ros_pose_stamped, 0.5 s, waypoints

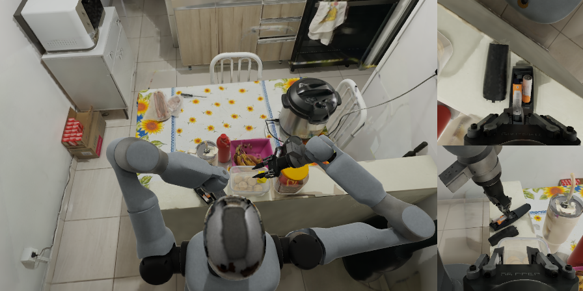R 339 -134 204, 6 74 -67, 100 -9 0, 35. L 338 87 50, 24 17 -96, -55 83 1, 13. Camera -128 30 1229, 51 -2 -86, -7 -100 -2
right_pose: {position: {x: 0.3387, y: -0.1341, z: 0.2038}, orientation: {x: -0.674, y: -0.618, z: -0.298, w: 0.273}}
right_gripper: {position: 0.0351}
left_pose: {position: {x: 0.3378, y: 0.0867, z: 0.0499}, orientation: {x: -0.284, y: 0.947, z: 0.045, w: 0.141}}
left_gripper: {position: 0.0135}

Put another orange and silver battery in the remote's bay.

right_gripper: {position: 0.0348}
left_pose: {position: {x: 0.3328, y: 0.0850, z: 0.0417}, orientation: {x: -0.281, y: 0.948, z: 0.045, w: 0.142}}
left_gripper: {position: 0.0000}
